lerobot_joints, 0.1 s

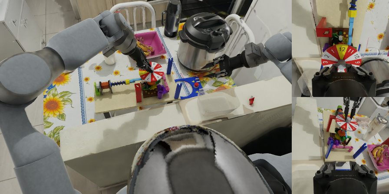R joints -107 -6 74 96 44 -5 -65, 473 -337 343, 37 61 -70, 93 -20 32, 37. L joints 127 80 -77 -67 92 -22 -53, 558 -115 330, -1 -50 -87, 100 -4 1, 22. Camera 4 48 1019, 51 -13 -85, -25 -97 0
{"right_j1.pos": -107.0, "right_j2.pos": -5.8, "right_j3.pos": 73.8, "right_j4.pos": 95.8, "right_j5.pos": 43.5, "right_j6.pos": -4.6, "right_j7.pos": -65.0, "right_grip.pos": 37, "left_j1.pos": 126.9, "left_j2.pos": 80.5, "left_j3.pos": -76.5, "left_j4.pos": -66.6, "left_j5.pos": 92.3, "left_j6.pos": -22.0, "left_j7.pos": -53.3, "left_grip.pos": 22}

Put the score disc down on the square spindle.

{"right_j1.pos": -107.0, "right_j2.pos": -5.8, "right_j3.pos": 73.8, "right_j4.pos": 95.8, "right_j5.pos": 43.5, "right_j6.pos": -4.6, "right_j7.pos": -65.0, "right_grip.pos": 37, "left_j1.pos": 127.3, "left_j2.pos": 80.8, "left_j3.pos": -76.5, "left_j4.pos": -66.4, "left_j5.pos": 92.4, "left_j6.pos": -22.0, "left_j7.pos": -53.3, "left_grip.pos": 0}
